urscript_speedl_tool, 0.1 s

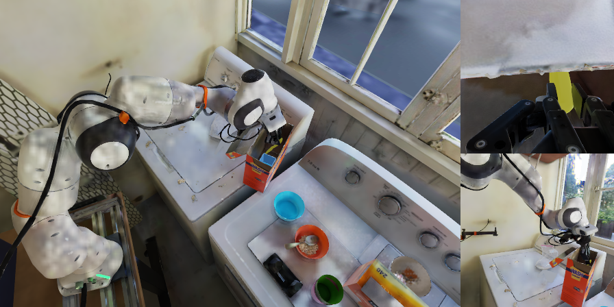R 194 750 602, 38 92 4, 40 -20 89, 23. Camera 923, 0 81 58, 100 0 0

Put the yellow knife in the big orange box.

speedl(in_tool([0.000, -0.004, -0.002, 0.03, 0.02, -0.01]), a=5)
rq_move(244)
